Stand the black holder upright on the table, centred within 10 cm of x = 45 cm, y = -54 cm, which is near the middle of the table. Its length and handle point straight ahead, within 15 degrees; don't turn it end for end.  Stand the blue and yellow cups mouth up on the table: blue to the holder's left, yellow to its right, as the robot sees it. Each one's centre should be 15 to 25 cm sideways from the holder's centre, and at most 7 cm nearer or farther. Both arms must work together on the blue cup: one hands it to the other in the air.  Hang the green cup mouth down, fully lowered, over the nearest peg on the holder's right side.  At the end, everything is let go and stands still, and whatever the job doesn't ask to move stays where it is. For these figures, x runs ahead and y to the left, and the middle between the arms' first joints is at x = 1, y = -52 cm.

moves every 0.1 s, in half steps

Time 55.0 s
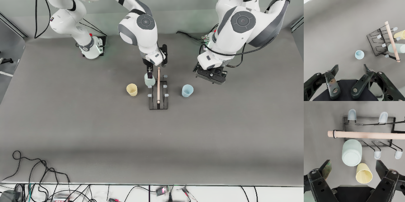C570 R491681363499600500501500400085e395579426 L565664339501600500409501541085e622567441

R493494509
R493494509
R493494509
R492494507
R492494507
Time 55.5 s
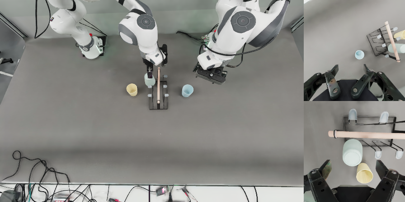C570 R491681363499600500500500400085e395579426 L565664339501600500409501541085e622567441

R491494505
R493496505
R495498504
R497500503
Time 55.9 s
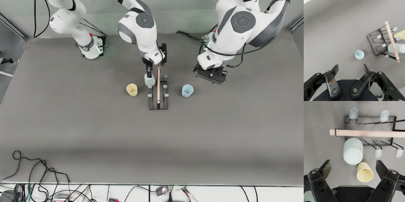C570 R490681364499600500500500400085e394578426 L565664339501600500409501541085e622567441

hold
hold
hold
R503500497
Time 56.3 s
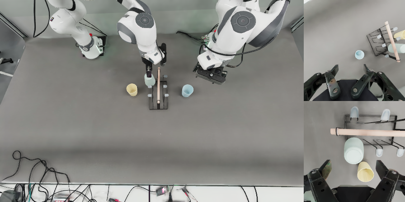C570 R490681364499600500500500400085e394578427 L565664339501600500409501541085e622567441

R503500497
R503500497
R503500497
R503500497
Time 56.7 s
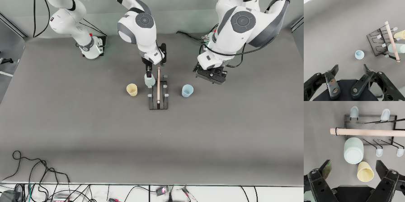C570 R490681364499600500500500400085e394578427 L565664339501600500409501541085e622567441

R504500499
R504500499
R504500499
R504500499
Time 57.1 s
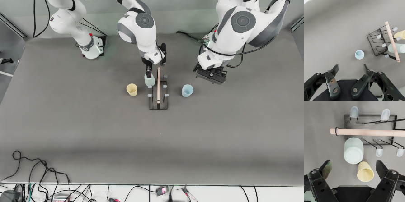C570 R490681364499600500500500400085e394578427 L565664339501600500409501541085e622567441

R504500499
R504500499
hold
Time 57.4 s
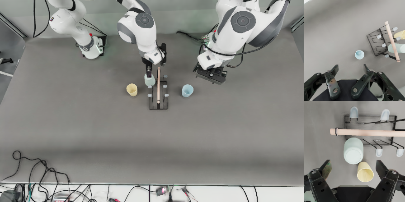C570 R490681364499600500500500400085e394578427 L565664339501600500409501541085e622567441

done
